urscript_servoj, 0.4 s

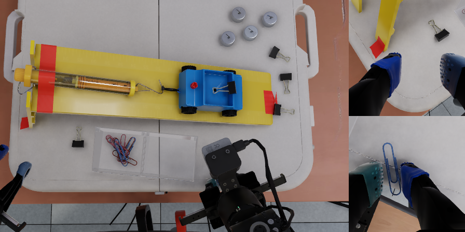R joints -3 28 -40 86 23 -13 -31, 192 -97 12, 34 15 -93, 39 -92 0, 15. L joints 19 -46 10 89 -27 -24 -1, 222 217 94, 61 -41 -68, -56 -83 0, 37. Camera 204 -35 638, 16 3 -99, 1 -100 -2
servoj([-0.0592, 0.4894, -0.7017, 1.4990, 0.4095, -0.2280, -0.5404]) # right
rq_move(217) # right
servoj([0.3372, -0.7964, 0.1791, 1.5593, -0.4746, -0.4150, -0.0113]) # left
rq_move(161) # left

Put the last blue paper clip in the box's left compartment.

servoj([-0.0593, 0.4640, -0.6952, 1.4857, 0.4136, -0.2810, -0.5477]) # right
rq_move(240) # right
